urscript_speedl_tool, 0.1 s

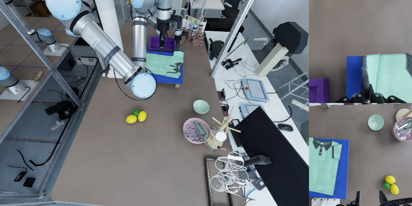R 51 477 759, 0 100 0, -7 0 -100, 42. L 258 832 1286, 12 99 -1, -13 0 -99, 12. Camera 1000, 1 82 57, 100 -1 0

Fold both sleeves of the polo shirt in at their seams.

speedl(in_tool([0.000, 0.000, 0.000, 0.00, 0.00, 0.00]), a=5) # right
rq_move(132) # right
speedl(in_tool([0.001, 0.042, -0.022, -0.02, 0.04, 0.10]), a=5) # left
rq_move(255) # left
